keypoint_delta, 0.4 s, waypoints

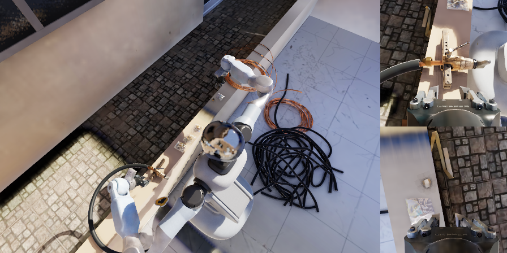R 224 1305 1056, -14 99 4, -66 -13 74, 30. L -282 1291 282, 30 89 33, 86 -10 -50, 41. Camera 1385, 0 89 46, 100 0 0

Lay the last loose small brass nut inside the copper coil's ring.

R468499439539496483509508461 L500500500503500497496500502
